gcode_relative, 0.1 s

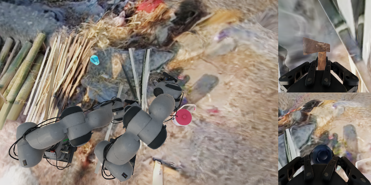R 621 -537 277, 53 -27 -80, -43 -90 2, 69. L 342 -250 34, 10 5 -99, 1 -100 -5, 31. Camera 201 -361 1450, 23 4 -97, 17 -98 0

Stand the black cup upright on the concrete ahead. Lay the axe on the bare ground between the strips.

T1 G91 G1 X0.0 Y0.0 Z-0.5 A0.0 B0.0 C0.0 S28.8
T2 G91 G1 X0.0 Y0.0 Z0.0 A0.0 B0.0 C0.0 S0.2
